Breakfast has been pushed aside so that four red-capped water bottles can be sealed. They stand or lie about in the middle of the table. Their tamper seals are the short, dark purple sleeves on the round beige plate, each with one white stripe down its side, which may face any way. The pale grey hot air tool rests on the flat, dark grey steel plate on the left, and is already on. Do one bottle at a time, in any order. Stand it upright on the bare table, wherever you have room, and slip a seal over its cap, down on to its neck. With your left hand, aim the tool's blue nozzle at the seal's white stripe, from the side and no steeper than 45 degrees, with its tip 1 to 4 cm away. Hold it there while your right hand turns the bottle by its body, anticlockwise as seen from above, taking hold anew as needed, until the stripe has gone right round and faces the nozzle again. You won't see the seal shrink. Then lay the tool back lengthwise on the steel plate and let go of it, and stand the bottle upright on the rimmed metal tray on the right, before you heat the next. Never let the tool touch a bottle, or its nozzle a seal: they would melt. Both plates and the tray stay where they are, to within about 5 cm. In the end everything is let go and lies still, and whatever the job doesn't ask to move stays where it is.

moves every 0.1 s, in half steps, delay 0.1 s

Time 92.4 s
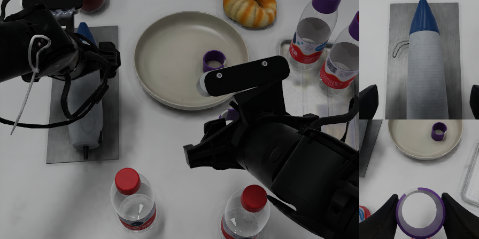C563 R515620307481578559596502529040 L457653351494590544600503508087

R532484408496478499500 L510556500502498498500
R525502427493482495500 L512552498502498498500
R515522453491488493500 L512540498
R510534472491492491500 L512532498501498496500
R506530485493496493500 L510518498
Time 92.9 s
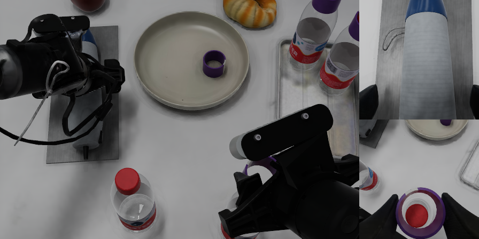C563 R521617292475580555591501541040 L457664351492589544599503510087

R502518489493498497500 L510508498
R501514492 L510502496
R501512494 L508500497
R501512494 L508500497
R501512494 L508500497
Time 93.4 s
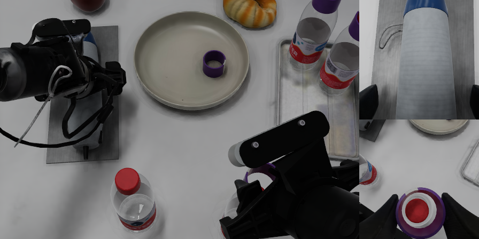C563 R521618291475581553591500542040 L457666352493589544599503511087

R501510494 L508500497
R501512494 L508500497
R501512496 L508500497
R501510496 L506500499
R501510496
R501510494
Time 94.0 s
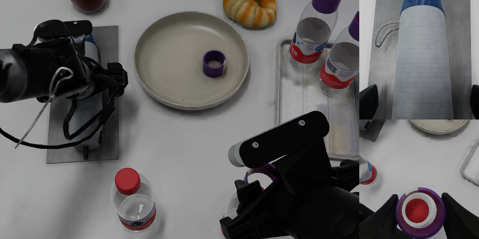C563 R521618291475581553591500542040 L458666351493589544599502511087

R501510494
R501512494
R501510496
R501510496
R501510496
R501510496
R501510494
R501510494
R501510496
R501510496
R501510496
R501510496
R501510496
R499520494495500495500
R499530492493498493500
R499536492491498491500
R501538494490498489500
R501530494493500493500
R503522493495500495500
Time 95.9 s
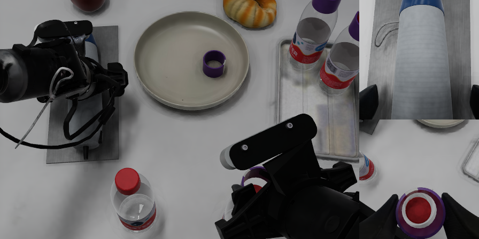C563 R520622291478584550590498543040 L458666351494589544599502511087

R503516493
R503514495
R503512495
R505514495
R505512495
R505512495
R503512495
R503512495
R505512495
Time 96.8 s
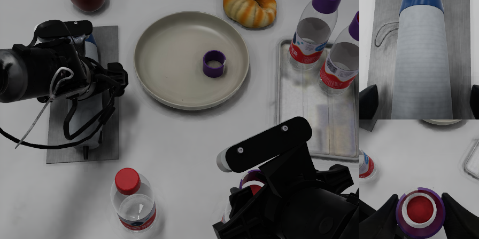C563 R520623291478584550590498543040 L458666351494589544599502511087

R506512497
R506512497
R506512497
R505512495
R503512495
R504510497
R504508497
R504508497
R504508497
R504508497
R504506497
R504506497
R502506500
R502506500
R502508502
R502510502497502496500
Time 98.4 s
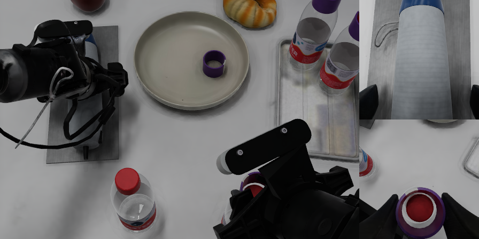C563 R520624290479585549590497543040 L458666351494589544599502511087

R500514502
R500514502495500497500
R502514502
R502514500495500497500
R500516498
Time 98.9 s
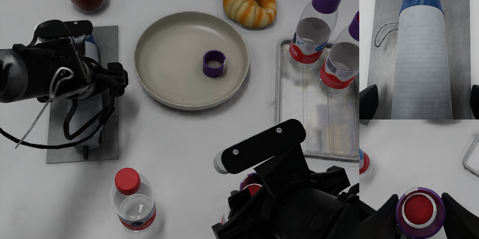C563 R521626291481586548590496543040 L458666351494589544599502511087

R500520498
R500520498
R498518500
R498520500
R498518502
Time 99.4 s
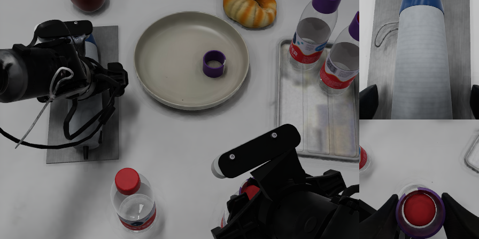C563 R521629290482587546590495544040 L458666351494589544599502511087

R498518502
R500520502
R502520500
R502522500
R504526497
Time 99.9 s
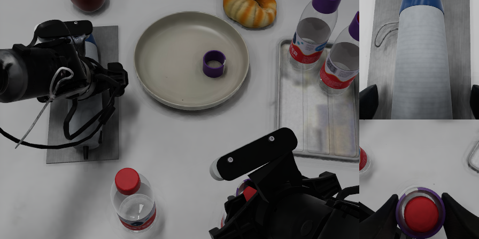C563 R520631291481586547590496544040 L458666351494589544599502511087

R504528497
R500500500500500500500
R500500500
hold
hold
R502502500500500500540 L500498500500500500460
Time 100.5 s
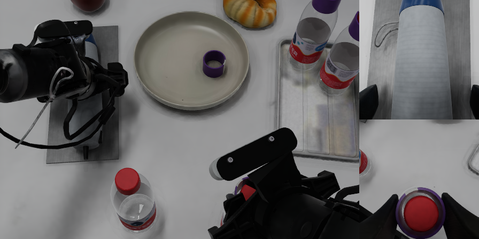C563 R520631291480585549590496544040 L458666351494589544599502511087

R500502500500500500540 L498498500500500500460
R500502500500500500532 L500498500500500500460
R500502498500500500512 L500498498500500500475
R502514498500508502500 L500500500500500500476
R504526497501514504500 L500500500500500500476
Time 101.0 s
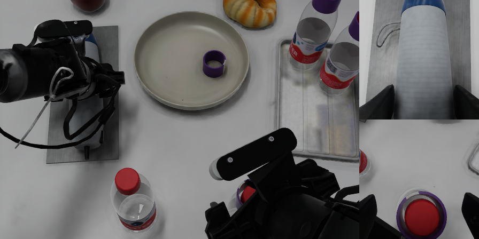C563 R520631291481585548590496543084 L458666351493589544599502511054

R504542497503524506500 L505466507506502497490
R502550498505528507500 L510434515510502496490
R500552498508530509500 L511412506508512497490
R500550498508530509500 L514394498506520497490
R498540498507526507500 L519400477502542502490
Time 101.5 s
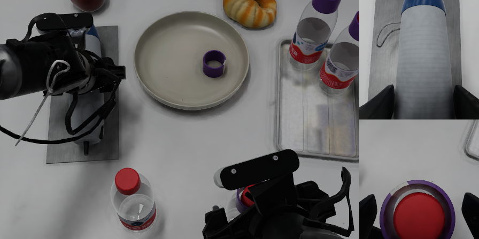C563 R522640291489584553597497526084 L460660352496589546600501507054

R498532498505520507500 L524410460499558504490
R500520498503520506500 L532420446501576504490
R500510498501522504500 L537428439503586504490
R502504498500522502500 L539432437511590502490
R504500501502524500500 L539432441516592501490
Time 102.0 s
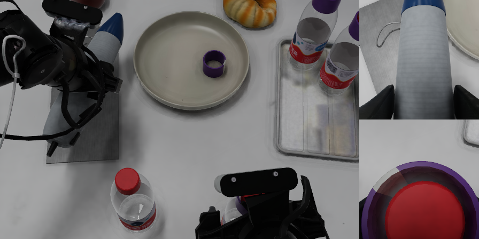C563 R521646290494582557599500510084 L464646342512591540593504462054

R501496504502516500500 L538428447524590498490
R501494504502508500500 L539424453530590495490
R498494502 L536424462528590498490
R498496502 L532424471526588500490
R498496502 L522428474521592503490
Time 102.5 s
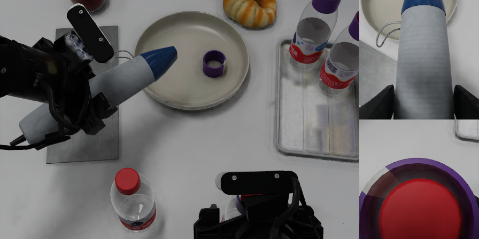C563 R522646290499582557600500502084 L472637330535588532550511414054

R498496502 L519428477519598505490
R498496502 L520426474522602500490
R498496502 L522430472526604498490
R498496502 L529442467527598492490
L534450462526592488490
